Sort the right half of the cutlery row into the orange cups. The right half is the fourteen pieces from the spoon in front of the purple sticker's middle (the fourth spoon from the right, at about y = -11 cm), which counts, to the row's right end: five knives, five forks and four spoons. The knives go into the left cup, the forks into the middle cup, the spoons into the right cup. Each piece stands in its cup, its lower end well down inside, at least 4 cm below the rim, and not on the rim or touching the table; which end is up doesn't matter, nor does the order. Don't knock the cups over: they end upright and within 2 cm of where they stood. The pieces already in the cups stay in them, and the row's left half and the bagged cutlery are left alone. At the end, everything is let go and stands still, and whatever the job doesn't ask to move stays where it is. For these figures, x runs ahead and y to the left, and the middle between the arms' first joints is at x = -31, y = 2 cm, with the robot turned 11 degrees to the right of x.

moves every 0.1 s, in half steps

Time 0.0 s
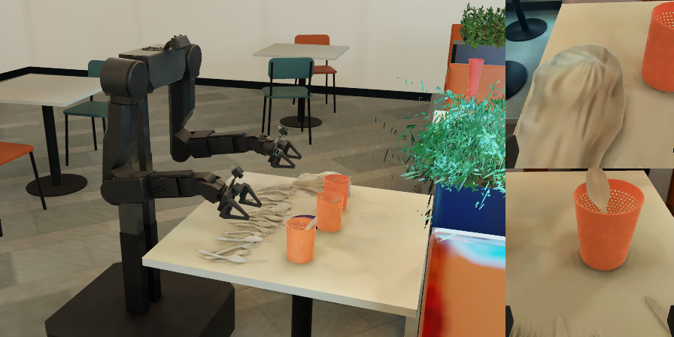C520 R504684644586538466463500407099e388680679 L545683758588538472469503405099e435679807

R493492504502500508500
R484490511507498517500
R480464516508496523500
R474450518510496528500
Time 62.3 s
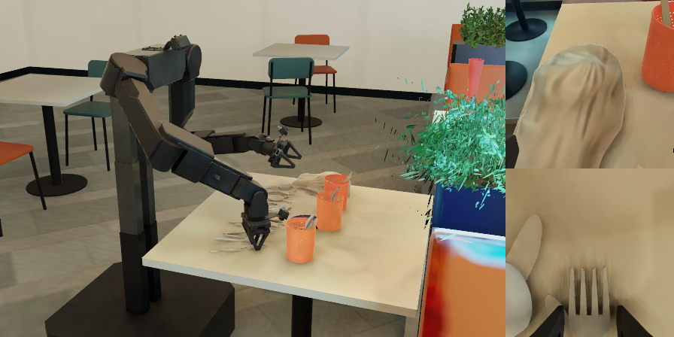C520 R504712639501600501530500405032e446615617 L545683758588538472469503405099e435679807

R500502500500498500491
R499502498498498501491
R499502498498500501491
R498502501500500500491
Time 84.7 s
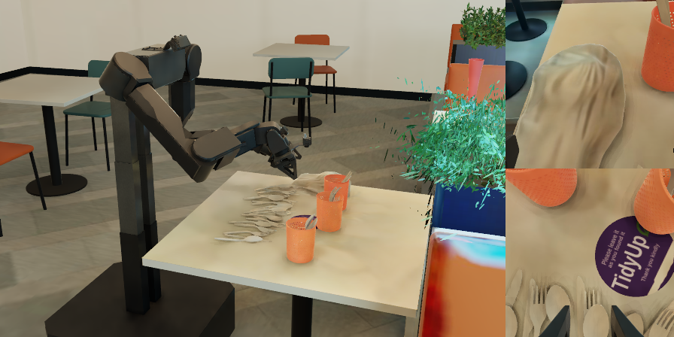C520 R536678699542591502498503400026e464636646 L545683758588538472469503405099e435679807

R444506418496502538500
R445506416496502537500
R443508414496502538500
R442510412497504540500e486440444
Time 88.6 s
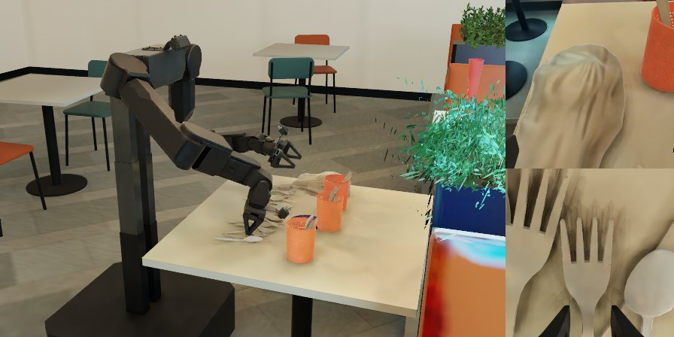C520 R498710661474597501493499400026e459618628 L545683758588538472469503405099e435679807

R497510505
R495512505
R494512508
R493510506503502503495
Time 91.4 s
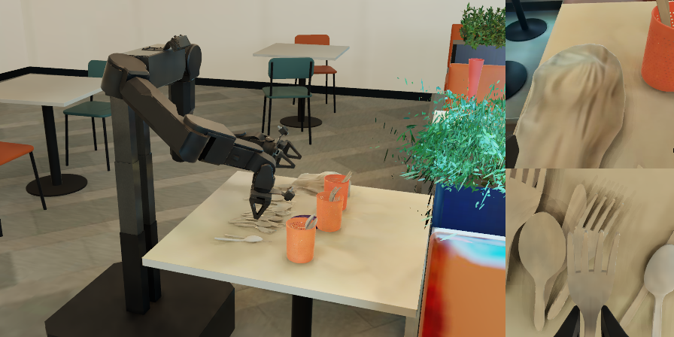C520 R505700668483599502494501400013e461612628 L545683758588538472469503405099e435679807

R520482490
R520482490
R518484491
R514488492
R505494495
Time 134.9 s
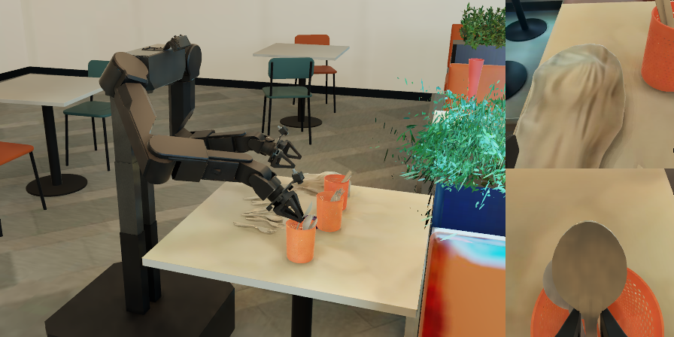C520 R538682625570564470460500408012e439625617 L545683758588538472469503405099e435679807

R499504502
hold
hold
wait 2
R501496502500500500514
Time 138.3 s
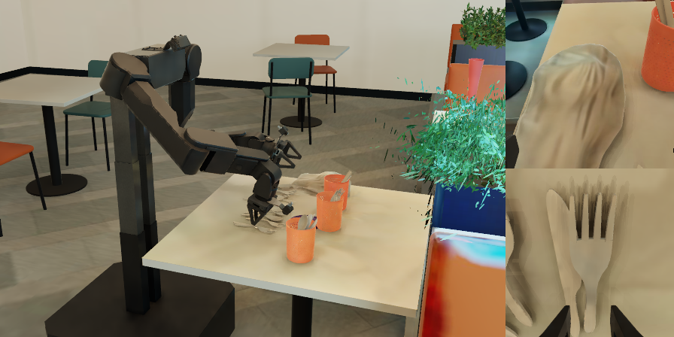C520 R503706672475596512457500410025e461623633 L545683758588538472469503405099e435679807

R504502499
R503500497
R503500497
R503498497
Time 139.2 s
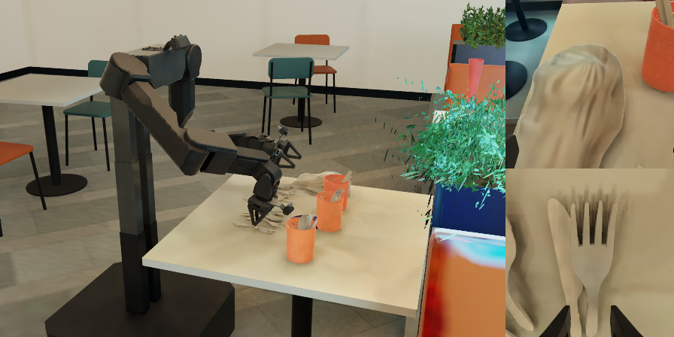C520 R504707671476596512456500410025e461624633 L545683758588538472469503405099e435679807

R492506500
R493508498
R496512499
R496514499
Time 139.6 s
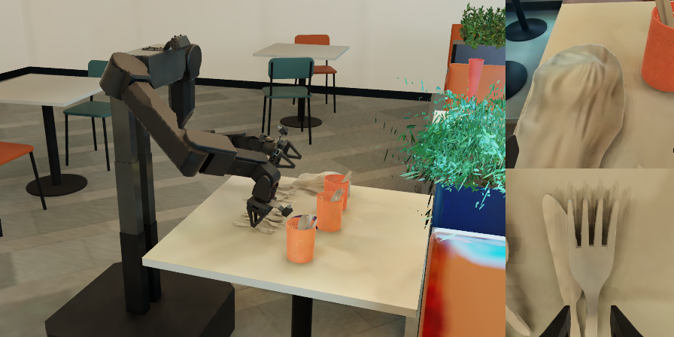C520 R503709672476596512456500410025e461625633 L545683758588538472469503405099e435679807

R496512501
R500510500
R502508499
R501508502
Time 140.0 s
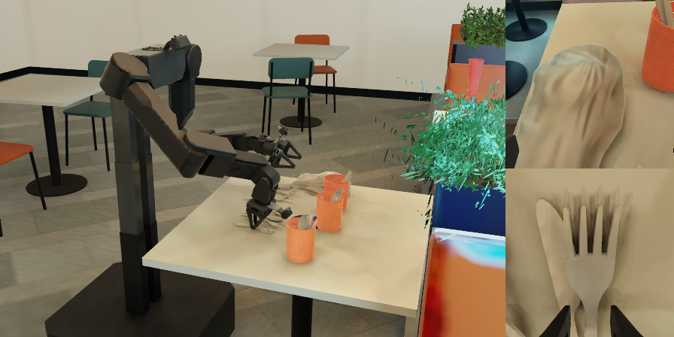C520 R503710672476596512456500410025e460626634 L545683758588538472469503405099e435679807

R500506500
R499504502500502500495
R500502500500502500495
R501500502500500500491
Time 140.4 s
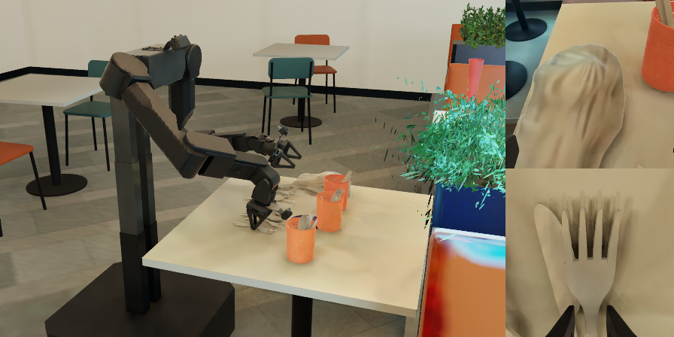C520 R503711672476596512456500410018e460627634 L545683758588538472469503405099e435679807

R499500502500500500491
R501500502500500500492
R499500502500500500495
R499500502500500500495
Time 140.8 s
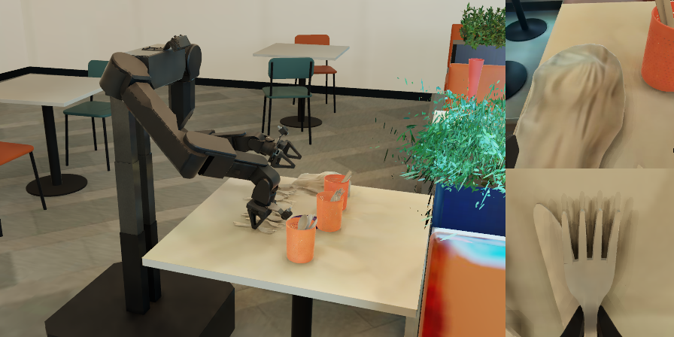C520 R503711672476596512456500410007e460627634 L545683758588538472469503405099e435679807

R501500502500500500495
R501500502500500500495
R499500502500500500495
R500492500500500500506
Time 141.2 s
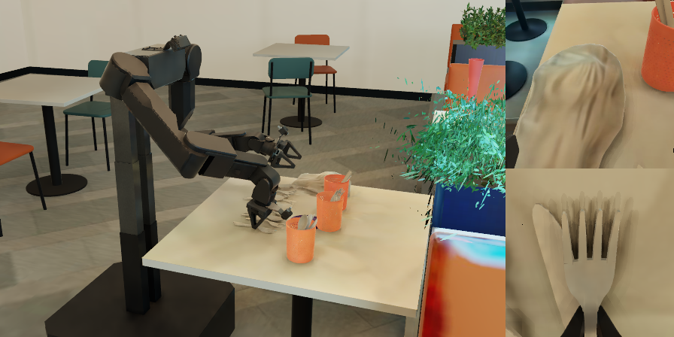C520 R503711672476596512456500410007e460626634 L545683758588538472469503405099e435679807

R500482500
R506450498495500491500
R512420499493498483500
R531426500495496483500
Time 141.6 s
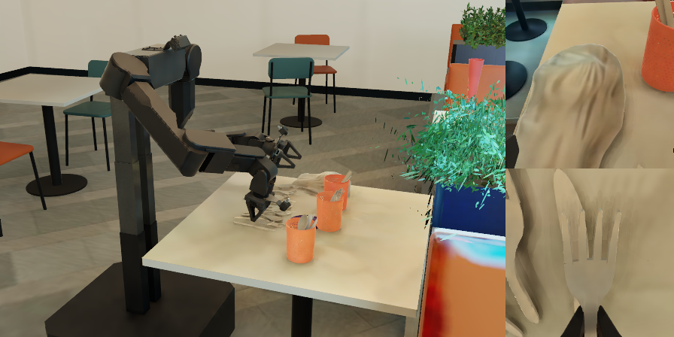C520 R503703674480598509456500410007e460624633 L545683758588538472469503405099e435679807

R538454496497498488500
R531480500498500494500
R528486503
R529484500496502495500
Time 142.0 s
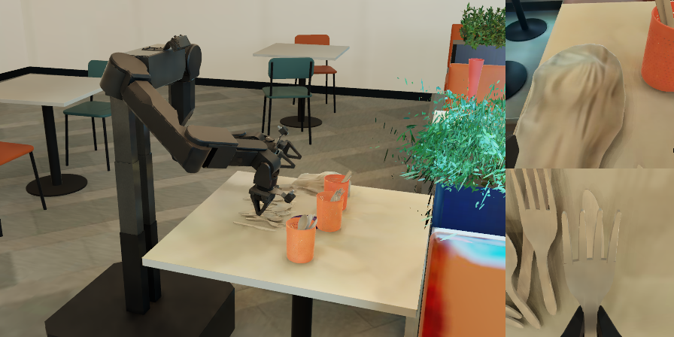C520 R507700675483598509456501410007e462622633 L545683758588538472469503405099e435679807

R530482496496502495500
R526484497
R526484497
R526484497496500495500
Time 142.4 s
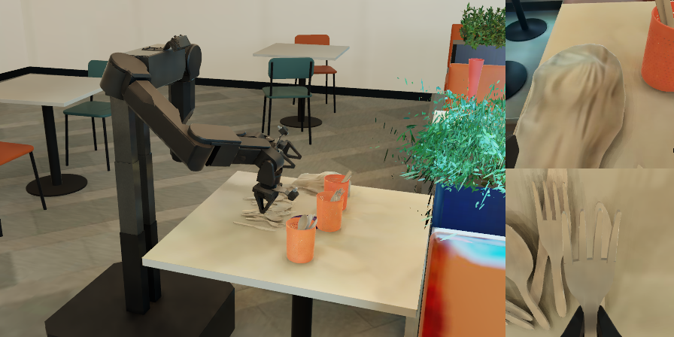C520 R510699676484598508456501410007e464621634 L545683758588538472469503405099e435679807

R522486496496500495500
R515488494
R510490491
R510490491
R510490491
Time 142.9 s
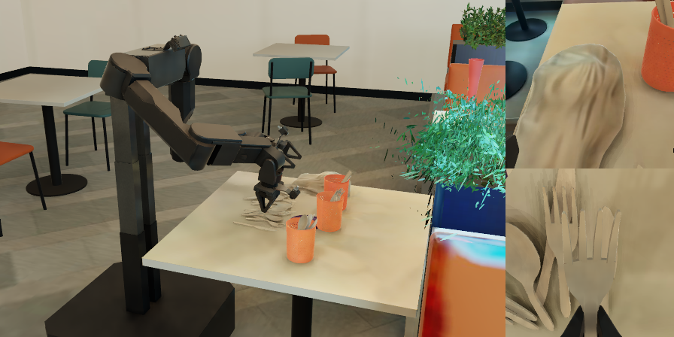C520 R511698676486599508456501410007e465620635 L545683758588538472469503405099e435679807

R510490491
R509492493
R505498495
hold
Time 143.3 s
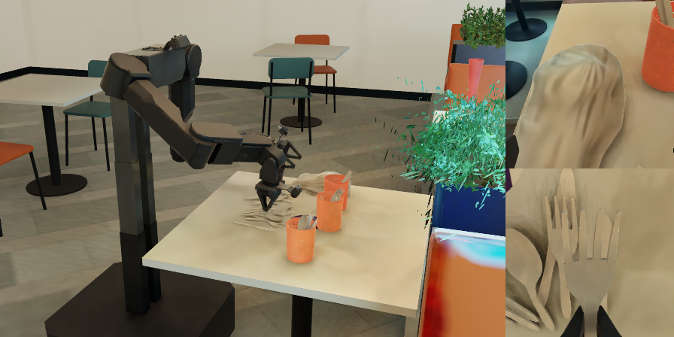C520 R513697675487599507456500410007e465619635 L545683758588538472469503405099e435679807

hold
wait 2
R515486500497498490500
R529472500495498481500
R545450504492494471500
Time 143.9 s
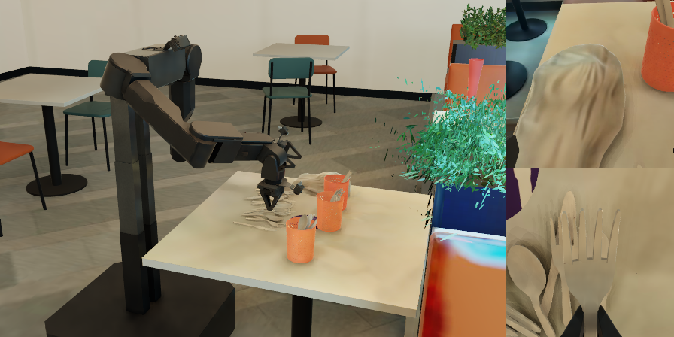C520 R517694674496600502456500410007e465618635 L545683758588538472469503405099e435679807

R556436507490490463500
R560428508489490460500
R558428509489490460500
R557430511489488460500
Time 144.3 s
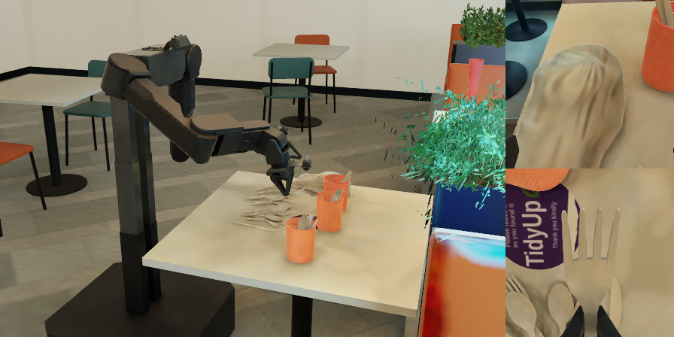C520 R531681673525596492462502407007e466615634 L545683758588538472469503405099e435679807

R559430511489488460500
R559432511489490461500
R561432512489490460500
R561442516490488463500
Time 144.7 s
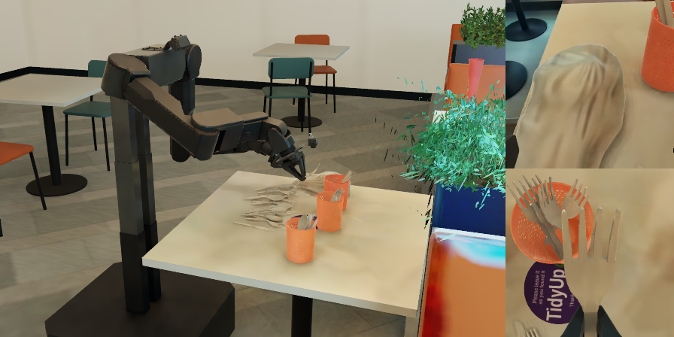C520 R545667672553583485468503405007e467613634 L545683758588538472469503405099e435679807

R557452519491488467500
R558464513491492469500e507522517
R557474509492494473500e505528519
R549502503496498478500
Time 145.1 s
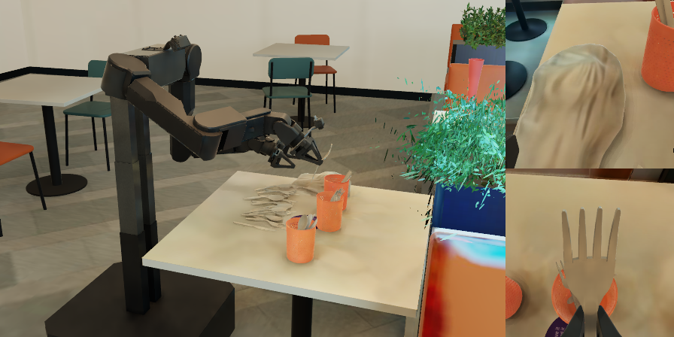C520 R558656675573566484476502403007e469614637 L545683758588538472469503405099e435679807

R540524501493498483500
R535532500496498485500
R536532502496498485500
R521556500498502494500
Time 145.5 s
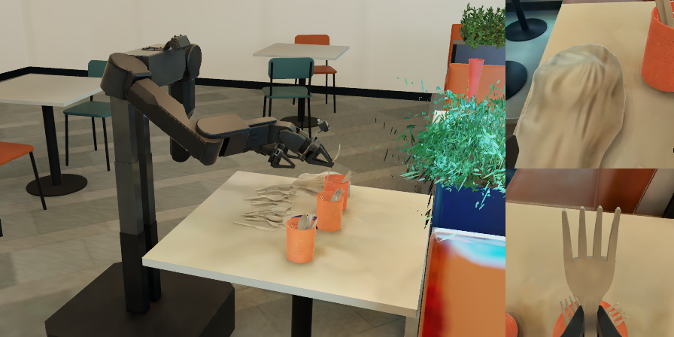C520 R566658675582555483479500402007e470619640 L545683758588538472469503405099e435679807

R509574502
R497578503
R488574501
R485566500
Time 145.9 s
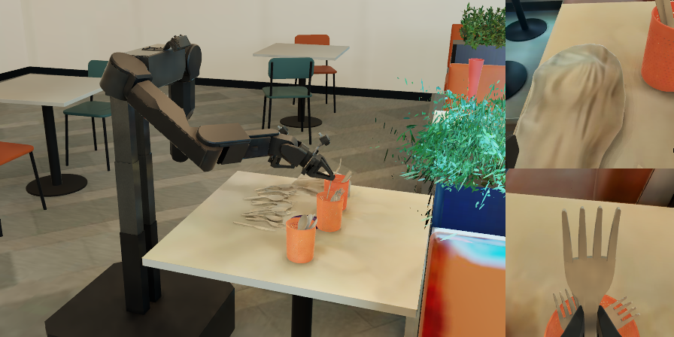C520 R567670675582554482478500402007e469626644 L545683758588538472469503405099e435679807

R487564504
R487554506
R488548508e487536512
R491538505e488530510
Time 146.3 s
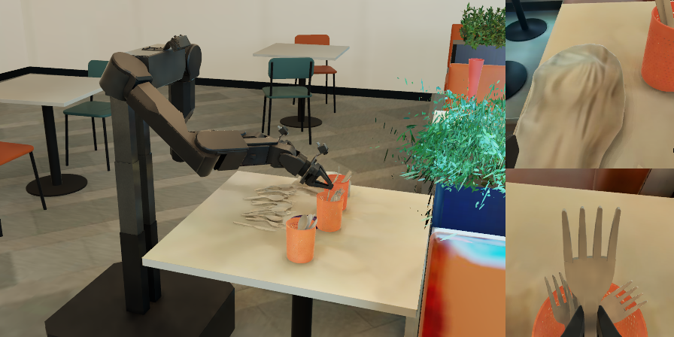C520 R566677675582554481478499402007e468631646 L545683758588538472469503405099e435679807

R489536505
R491526505
R493518506
R494514508
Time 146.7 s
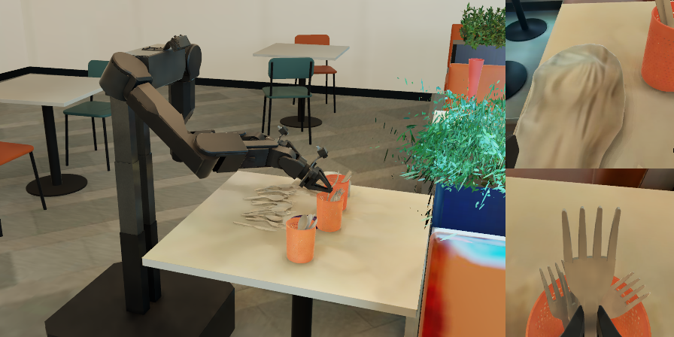C520 R566679675582554481478499402007e467632646 L545683758588538472469503405099e435679807

R492514508
R492514508
R492514508
R493512506
R497506505
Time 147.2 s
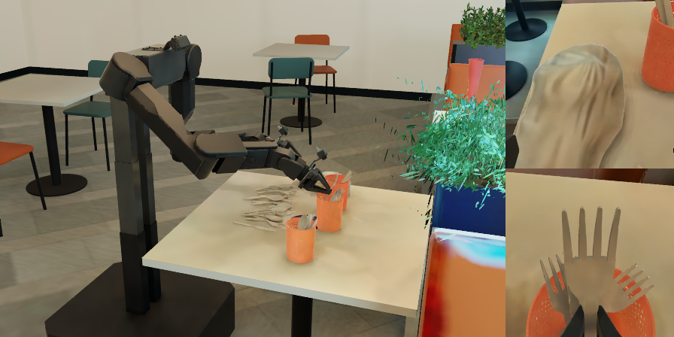C520 R565681675581555482478500402007e467633647 L545683758588538472469503405099e435679807

hold
hold
hold
hold
hold
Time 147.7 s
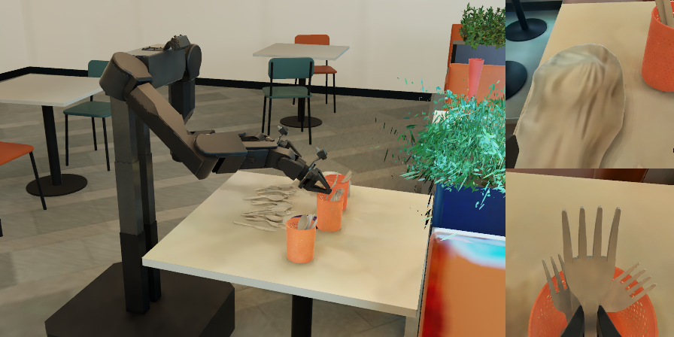C520 R565681676581555482478500402007e467633647 L545683758588538472469503405099e435679807

R500496500500500500515
R500492500500500500515
R478480502501500504521
R457468504502502508513
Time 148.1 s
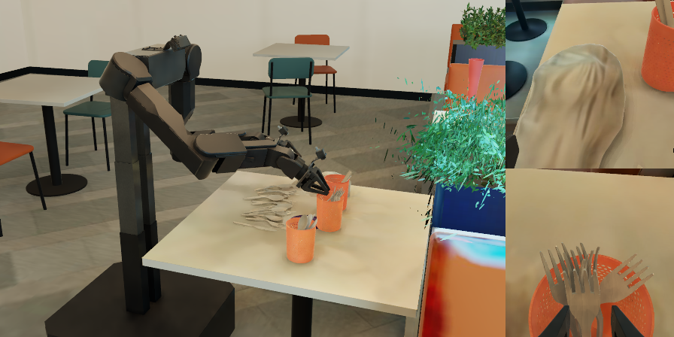C520 R562680677579558481476501403029e467632646 L545683758588538472469503405099e435679807

R440452507507500519515
R430450501509504533509
R430444495511504532507
R429454497511504532500
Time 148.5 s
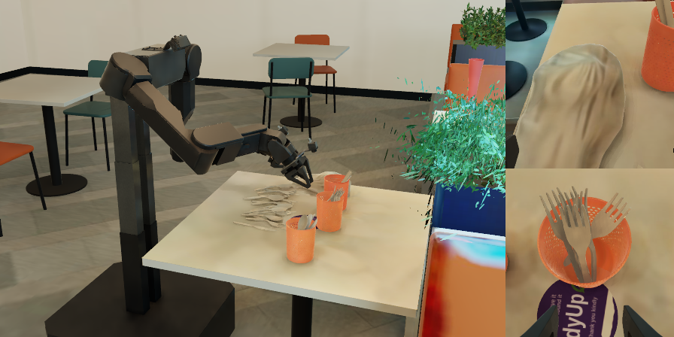C520 R547675678560578485471504405041e466626639 L545683758588538472469503405099e435679807

R419496483510506537500
R422518472511506539500e478484467
R425530463511508539495e474492468
R432534457508510537495
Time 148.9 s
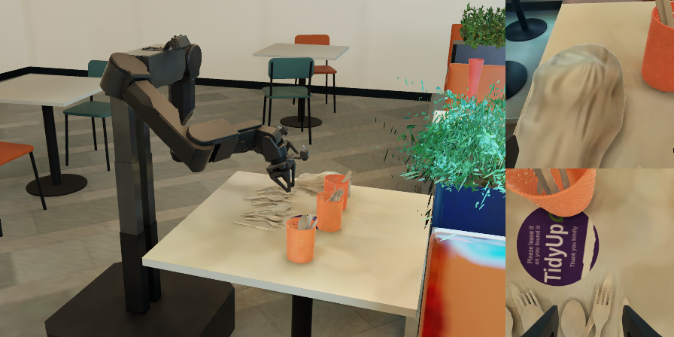C520 R531680676534594491466504406039e463622634 L545683758588538472469503405099e435679807

R431538461511510539491
R437538460508510535494
R441540458508510535500
R444544457506512536500
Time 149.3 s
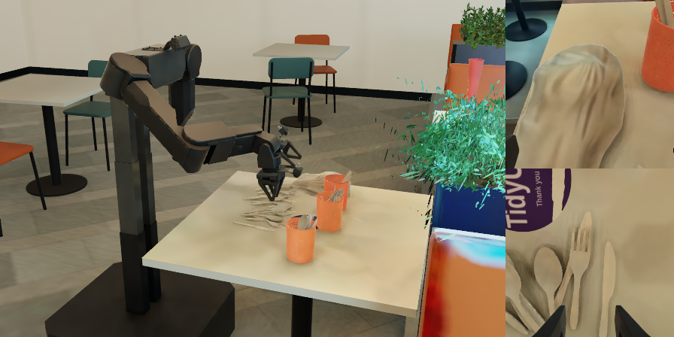C520 R518687674508600500461503408031e460622631 L545683758588538472469503405099e435679807

R447556459500510521500
R444568462498506507500
R450574477497502505500
R469566486
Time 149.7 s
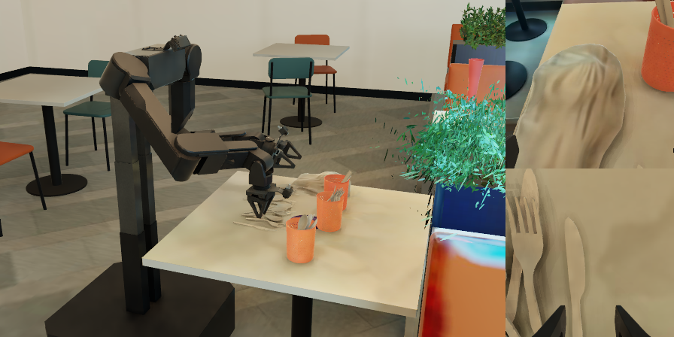C520 R508701670500600501458500409031e455628630 L545683758588538472469503405099e435679807

R500544500
R510536506
R509532510
R506528507
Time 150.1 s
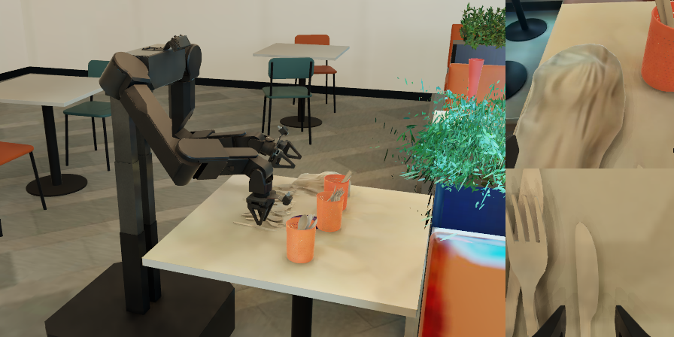C520 R509707673500600501458501409031e455632633 L545683758588538472469503405099e435679807

R506520498
R507514496
R507506494
R504504493
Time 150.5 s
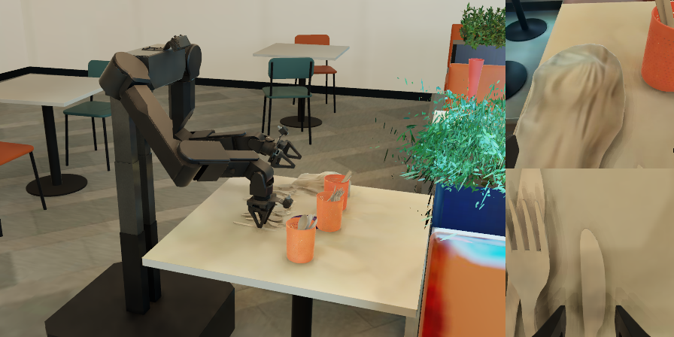C520 R509710673500600500458500409031e456634634 L545683758588538472469503405099e435679807

R504500493
R502500493
R502500493
R502500493
R501502496
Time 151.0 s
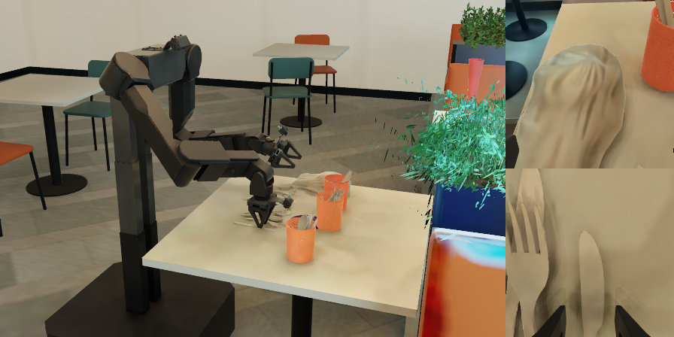C520 R509710673500600500458500409031e455634634 L545683758588538472469503405099e435679807

R501500496
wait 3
R500502500
R501502498
R499506498
R500508500
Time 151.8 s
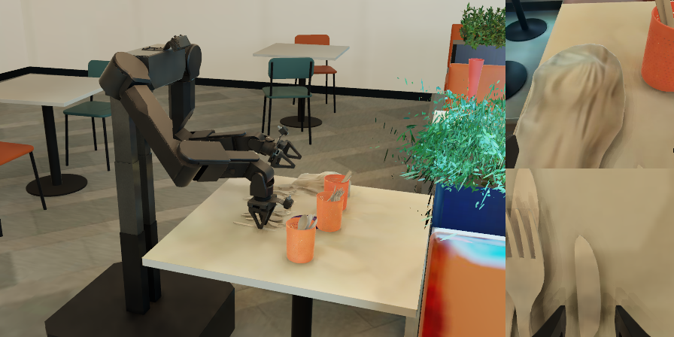C520 R509710672501600499458499409031e455634634 L545683758588538472469503405099e435679807

R501510502
R501512502
R503510503
R501508504
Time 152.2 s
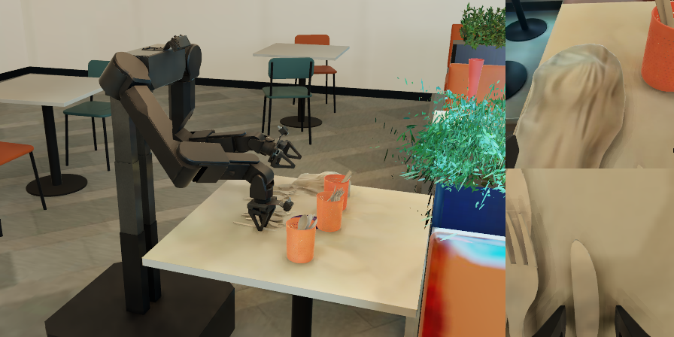C520 R509712672500600499458499409031e455635635 L545683758588538472469503405099e435679807

R501510504
R501512504
R501512504
R501512504
R501512504500498500495
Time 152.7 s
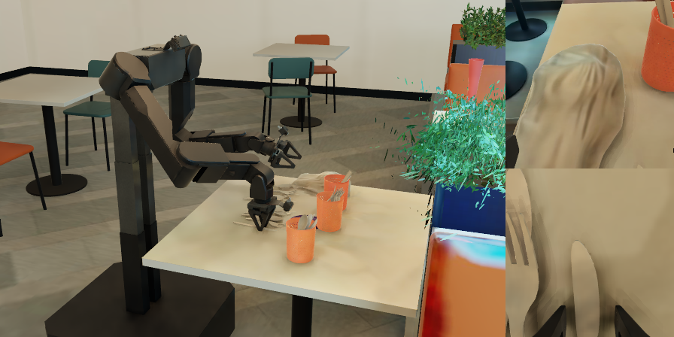C520 R510712672500600500458500409029e455635635 L545683758588538472469503405099e435679807

R501512504500498500495
R500512500498500501491
R498512501498500501491
R496510501501500502491
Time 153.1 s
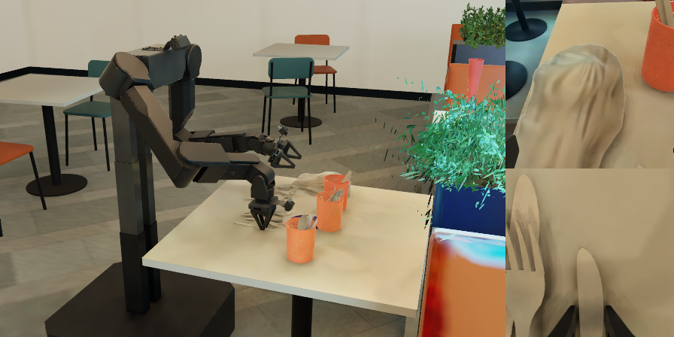C520 R511712672502600500458500409017e455635635 L545683758588538472469503405099e435679807

R494510502501500502492
R492510502501500502492
R493512504501500502494
R493510504501500502495
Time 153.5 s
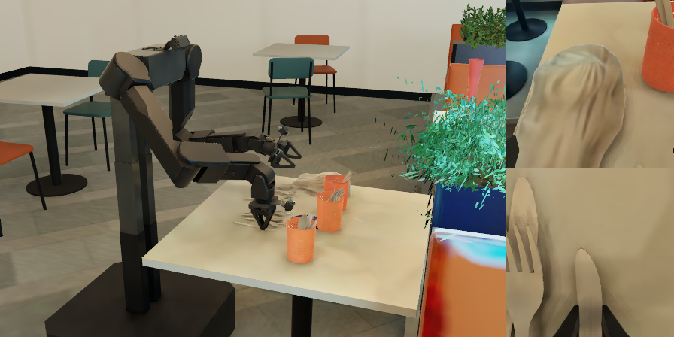C520 R511712672502600500458500409014e455635635 L545683758588538472469503405099e435679807

R493510504501500502495
R493502504500500500505
R493492504
R498458509496498493500
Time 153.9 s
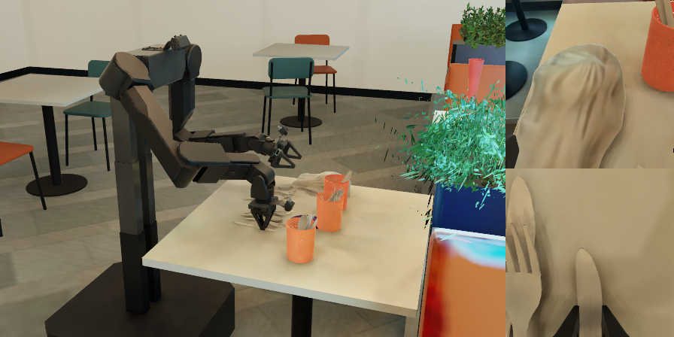C520 R510711672502600498456499410014e455635635 L545683758588538472469503405099e435679807

R503426510494498485500
R517432522496494485500
R532450516497494488500
R526474518498496494500
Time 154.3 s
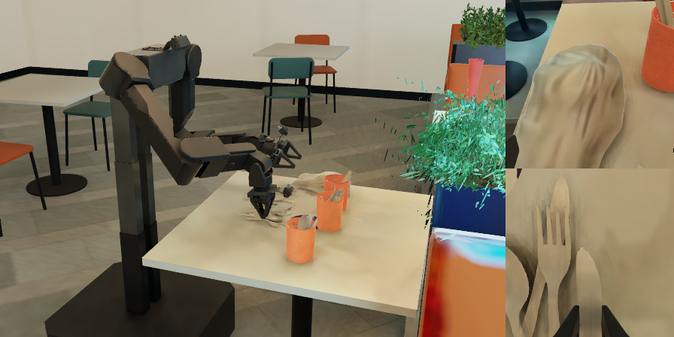C520 R512703676508600496458500409014e457633634 L545683758588538472469503405099e435679807

R523480523
R523480516499500496500
R523480508496500495500
R522482506498500494500
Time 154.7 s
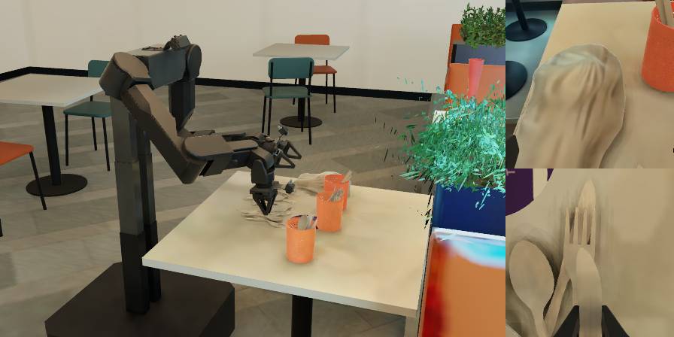C520 R514702679509599496458500409014e459632637 L545683758588538472469503405099e435679807

R521484509
R521482509499500496500
R519482507
R518482503
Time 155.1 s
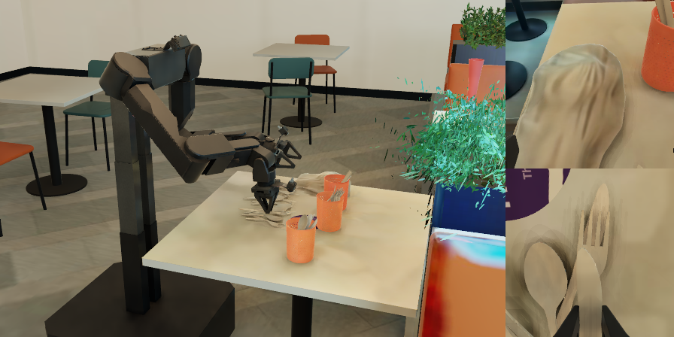C520 R515701681510599496458500409014e461632638 L545683758588538472469503405099e435679807

R514486498
R512486497
R512486497
R512486499
R510490499
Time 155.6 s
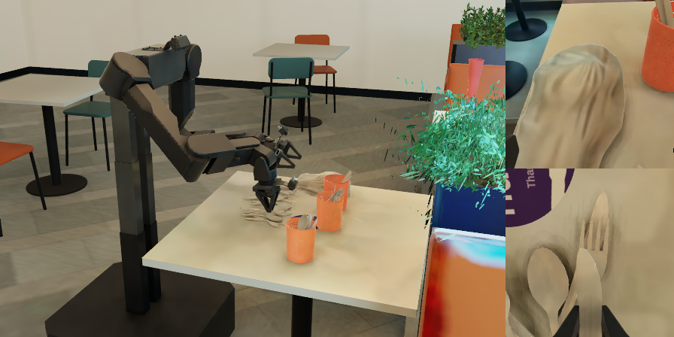C520 R516700680511599495458500409014e461632638 L545683758588538472469503405099e435679807

R504494501
hold
Re496508501
Re496508501
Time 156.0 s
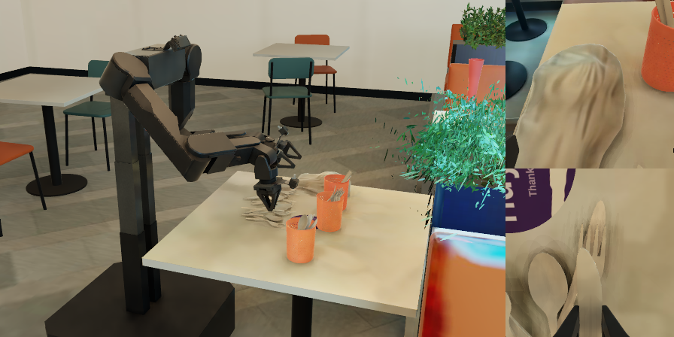C520 R518698680512599494458499409014e461631638 L545683758588538472469503405099e435679807

R495504505
R493506506
R495504504
R494504502
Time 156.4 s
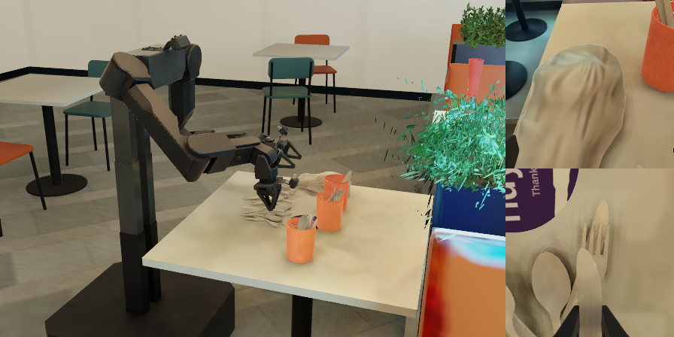C520 R517699680512599495458500409014e461631638 L545683758588538472469503405099e435679807

R496504501
hold
hold
hold
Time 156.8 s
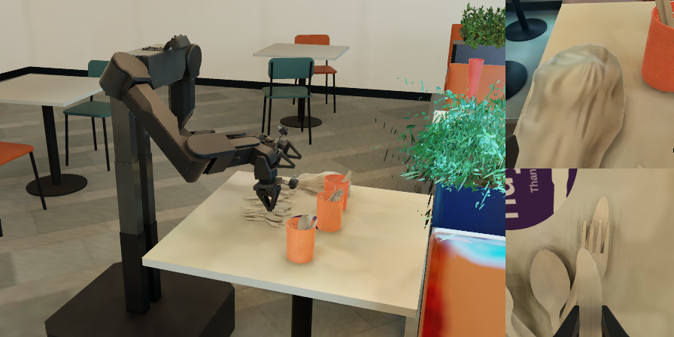C520 R517699680511599495458500409014e461632638 L545683758588538472469503405099e435679807

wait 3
R519484507497496490500
R536466517495492481500
R560442537496488470500
R577422553496482462500
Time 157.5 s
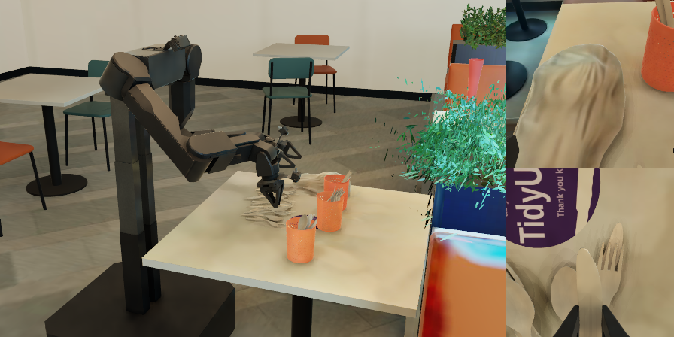C520 R524694683525596492463502407014e463632640 L545683758588538472469503405099e435679807

R590404556494480456500
R592402553493482454500
R587408552494482456500
R583410554493482458500
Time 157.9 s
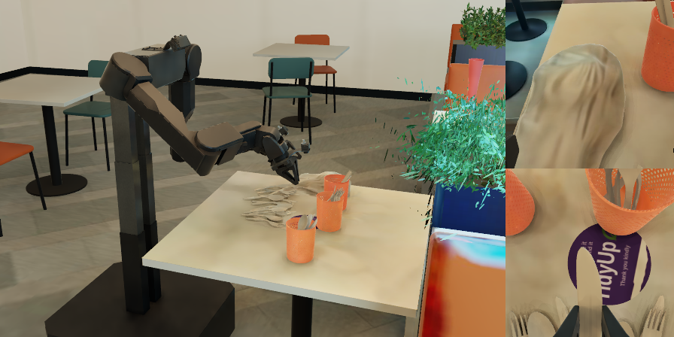C520 R541677694555583492476506403014e468629645 L545683758588538472469503405099e435679807

R586408549492484457500
R588408548492484457500e524492533
R588416542493486458500e522496535
R588426540493486460500
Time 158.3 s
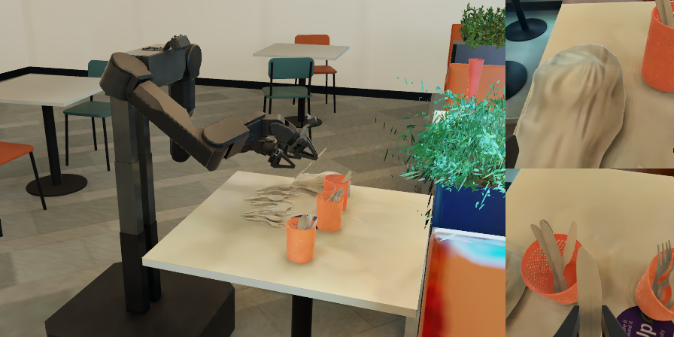C520 R559660705579561498493506400014e473628652 L545683758588538472469503405099e435679807

R587444538492488463500
R591448535492492465500
R581476531494494471500
R576494527493494475500
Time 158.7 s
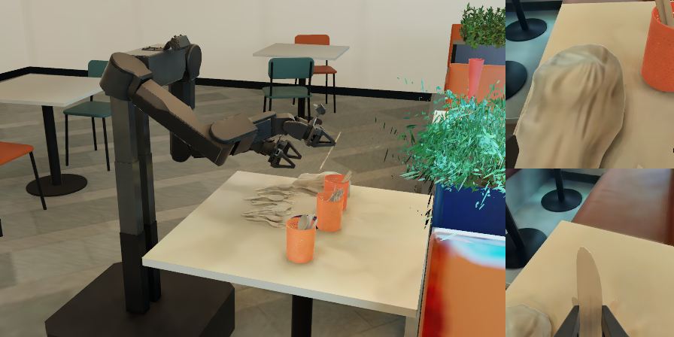C520 R575651715592538505504503400014e478628661 L545683758588538472469503405099e435679807

R555530510494498485500
R539552499496502493500
R514570492
R499578490499504504500
